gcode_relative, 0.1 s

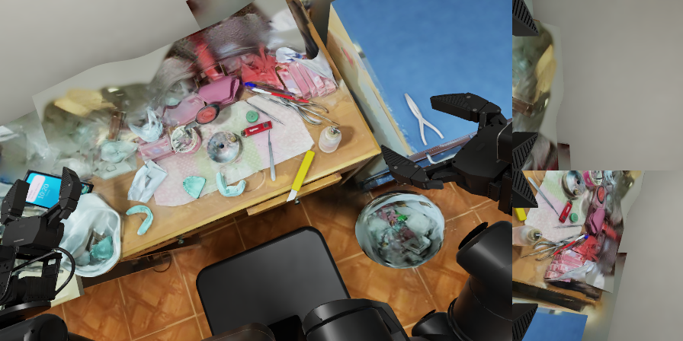R 271 -454 266, 76 29 -58, 38 -93 4, 108. L 478 229 243, 95 -16 -27, -16 -99 2, 108. Camera 178 -237 769, 22 9 -97, -36 -92 -16

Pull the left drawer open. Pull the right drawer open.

T1 G91 G1 X-1.2 Y2.6 Z-2.6 A0.6 B0.8 C0.4 S107.8
T2 G91 G1 X-4.6 Y-0.8 Z-2.6 A-0.2 B1.0 C0.0 S107.8
